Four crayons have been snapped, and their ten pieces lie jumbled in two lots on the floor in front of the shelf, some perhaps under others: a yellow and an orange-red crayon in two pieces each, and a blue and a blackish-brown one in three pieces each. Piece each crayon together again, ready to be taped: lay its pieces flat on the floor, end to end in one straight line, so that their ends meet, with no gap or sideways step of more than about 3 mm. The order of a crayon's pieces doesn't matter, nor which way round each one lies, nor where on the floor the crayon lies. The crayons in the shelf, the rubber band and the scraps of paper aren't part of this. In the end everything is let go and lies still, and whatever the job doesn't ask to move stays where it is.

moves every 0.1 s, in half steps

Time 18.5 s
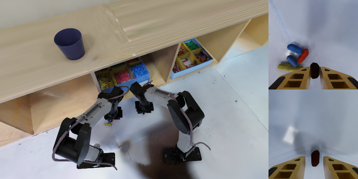C560 R514727342497600500600503506022 L470719330500600504600500506010

R496420516514484512500
R509422521513478508500
R539444522510472503500 L517486506502500498490
R566464521508470499500 L537472511503500494490
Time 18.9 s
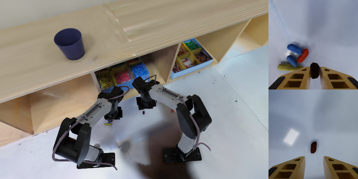C560 R517717345493600505599506515022 L470719330500600504600500506010

R579480515505468497500 L548462517505500491490
R583490510503464494500 L572466518501500490490
R588496506501462492500 L587478510497498494490
R580498505501464492500 L586490504493496495490
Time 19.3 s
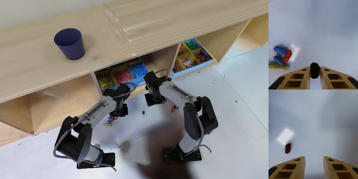C560 R527715350493600507597505525022 L478714333502600507600497503010

R578498507501462494500 L587502500488494496490
R579498509503460494500 L591504501488494496490
R572500506503462496500 L587506500488494496490
R571504510503462494500 L587510498488494496490
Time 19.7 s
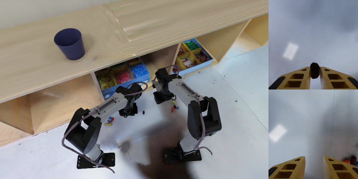C560 R541714355494600508591502540022 L492715334503600504600497503010

R572506516503460494500 L589514498488494496490
R568506520501464496500 L587516498488496496490
R568510522501462496500 L587522496488496496490
R565512523503462496500 L587528498488496496490
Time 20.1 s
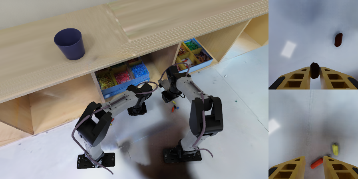C560 R553716359496600507585500553022 L505717335504600501600496504010

R563510525505462497500 L585532496490496497490
R548512517503466496500 L570540494490496499490
R531516508500468498500 L557540494490496499490
R520516503498474498500 L545536496492496497490
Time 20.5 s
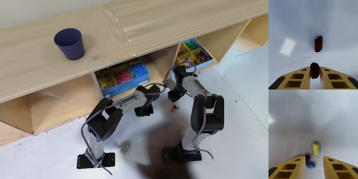C560 R561718361497600508577498564022 L513722335503600498600497504010

R512516498496484499500 L525530493492498499490
R509518491496492499500 L511526491492498503490
R507518491496498499500 L503524490491498505490
R506518487 L501526490491498505490
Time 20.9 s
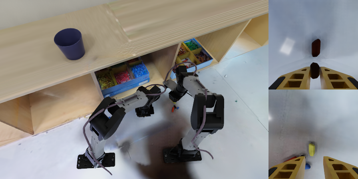C560 R562718362497600508574497567022 L513725335503600497600497505010

R507520481492500499500 L497526490493498505490
R507524477490500499500 L495528489491498505490
R510526475488502496500 L490530486491500507490
R510526475488502496500 L492530487491500507490
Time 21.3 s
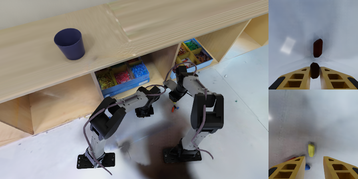C560 R563719362497600507574498567022 L513726334502600496600498505010

R510522475490502497500 L496528487493500507490
R507520477492502499500 L497524490493500505490
R507518477492502499500 L497522492493500505490
R507516479492502499500 L497522492493500505490
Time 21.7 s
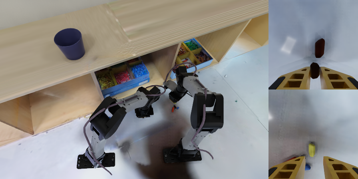C560 R563720362497600506574498567022 L513726334501600496600499505010

R507516479492500497500 L499522492493500505490
R507516481492500497500 L499522492493500505490
R507516481492500497500 L499520492494500503490
R505516480492500499500 L499520492495500503490
R505516480492500499500 L499518492495500503490
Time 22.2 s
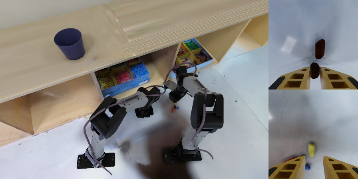C560 R563720362497600506574498567022 L512727334501600495600499505010

R505516480492500499500 L497518492494500503490
R505516480492500499500 L499516492494500503490
R505516480494500497500 L499516492494500503490
R504514482494500497500 L499516492495500503490
R504512484 L499516492495500503490
